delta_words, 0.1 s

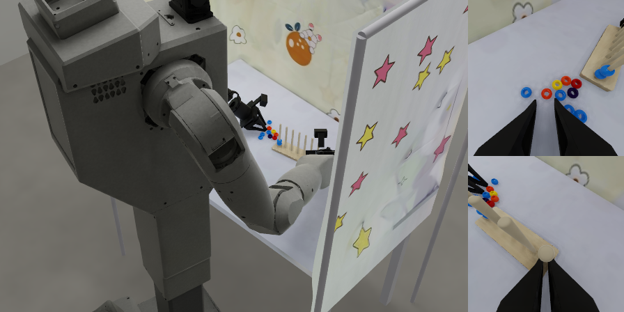R 289 1534 1598, -1 67 75, 100 1 1, 7. L 110 1549 1787, 74 67 0, 0 0 -100, 29. Base. Camera 1563, 0 69 72, 100 0 0

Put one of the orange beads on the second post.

R left 2 down 2 near 1 tipnear 1 close 4 L right 1 tipaway 0 open 1 B500500500
